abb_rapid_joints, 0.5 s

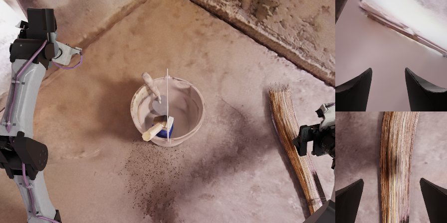R joints -29 99 73 -27 -37 -38, 408 -435 140, 70 30 -64, 38 -93 -2, 86. L joints 6 120 130 -54 -38 110, 510 490 343, 51 67 -55, -83 20 -53, 50. Camera -20 -46 1039, 45 7 -89, 16 -99 0
T_ROB_R: MoveAbsJ [-28.5,98.9,72.6,-26.9,-37.0,-37.6], vmax, fine, tool0;
T_ROB_R: g_MoveTo 86.2;
T_ROB_L: MoveAbsJ [5.6,119.5,130.2,-54.5,-38.0,110.4], vmax, fine, tool0;
T_ROB_L: g_MoveTo 49.8;

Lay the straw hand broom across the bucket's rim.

T_ROB_R: MoveAbsJ [-30.2,101.0,65.3,-19.4,-37.1,-39.4], vmax, fine, tool0;
T_ROB_R: g_MoveTo 87.0;
T_ROB_L: g_MoveTo 50.0;
